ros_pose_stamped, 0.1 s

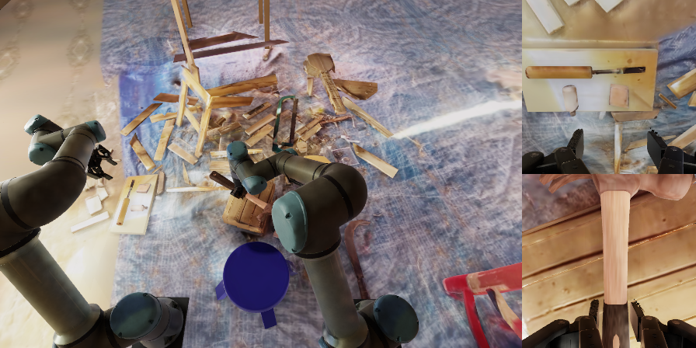R 517 97 84, 1 0 -100, -82 57 0, 35. L 556 646 208, 1 -42 -91, 100 2 0, 68. Camera -97 -15 1152, 56 3 -83, 1 -100 -3
right_pose: {position: {x: 0.5166, y: 0.0967, z: 0.0840}, orientation: {x: -0.466, y: 0.885, z: -0.001, w: 0.002}}
right_gripper: {position: 0.0352}
left_pose: {position: {x: 0.5560, y: 0.6456, z: 0.2084}, orientation: {x: 0.684, y: 0.696, z: -0.151, w: 0.157}}
left_gripper: {position: 0.0677}

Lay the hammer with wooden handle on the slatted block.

right_pose: {position: {x: 0.5160, y: 0.0968, z: 0.0813}, orientation: {x: -0.465, y: 0.885, z: -0.001, w: 0.002}}
right_gripper: {position: 0.0058}
left_pose: {position: {x: 0.5560, y: 0.6456, z: 0.2084}, orientation: {x: 0.684, y: 0.697, z: -0.151, w: 0.157}}
left_gripper: {position: 0.0683}
